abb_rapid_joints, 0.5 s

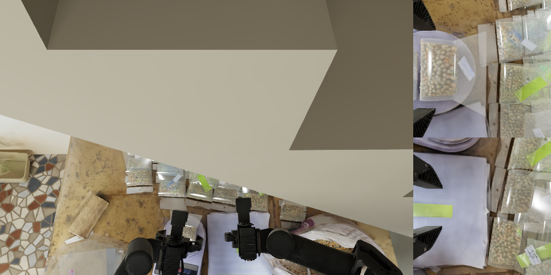R joints -46 -49 74 -120 -122 22 -77, 366 -121 68, 30 1 -95, 5 -100 0, 59. L joints -4 21 -25 -123 86 66 78, 367 83 66, 50 -7 -86, -14 -99 0, 108. Camera 52 20 1359, 48 -1 -88, 1 -100 2
T_ROB_R: MoveAbsJ [-46.3,-49.4,74.1,-120.0,-122.4,21.6,-77.0], vmax, fine, tool0;
T_ROB_R: g_MoveTo 58.8;
T_ROB_L: MoveAbsJ [-3.6,20.8,-24.6,-123.3,86.2,66.4,77.8], vmax, fine, tool0;
T_ROB_L: g_MoveTo 108.0;

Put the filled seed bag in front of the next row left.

T_ROB_R: MoveAbsJ [-46.3,-49.5,74.2,-120.0,-122.4,21.6,-77.0], vmax, fine, tool0;
T_ROB_R: g_MoveTo 60.2;
T_ROB_L: MoveAbsJ [-4.5,21.0,-26.0,-120.2,80.9,64.9,72.2], vmax, fine, tool0;
T_ROB_L: g_MoveTo 107.9;
